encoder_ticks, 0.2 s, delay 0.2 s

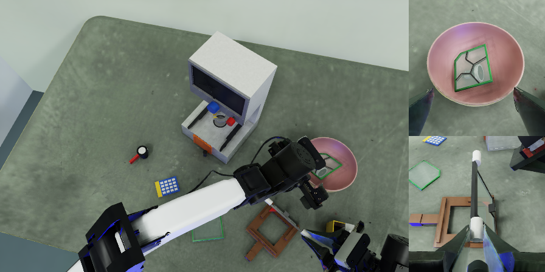R joints -6 76 33 -16 -50 -50, 282 -200 91, 37 73 -58, 86 -50 -7, 12. L joints -49 135 115 -20 -1 1, 430 -178 114, 49 -56 -66, -75 -66 0, 82. Camera 159 7 787, 40 10 -91, 24 -97 -1
1982,2918,2423,1869,1475,1483,12,1491,3584,3353,1822,2042,2065,82

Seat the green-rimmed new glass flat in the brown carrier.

1982,2918,2423,1869,1475,1483,6,1529,3351,3077,1817,2117,2142,83
